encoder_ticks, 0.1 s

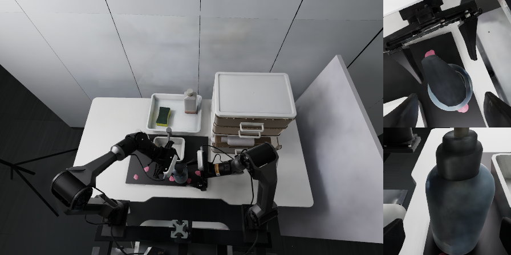R joints 28 116 -26 -69 -64 7, 163 -6 84, -8 92 -38, 100 7 -3, 93. L joints -31 86 -51 -41 57 98, 173 49 173, -16 -56 -81, -95 30 -2, 63. Camera -86 -45 1047, 46 3 -89, 4 -100 -1
2363,3373,1751,1262,1321,2123,93,1695,3023,1464,1576,2701,3164,63

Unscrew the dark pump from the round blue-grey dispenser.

2407,3393,1724,1312,1324,2109,94,1675,3048,1480,1557,2665,3177,64
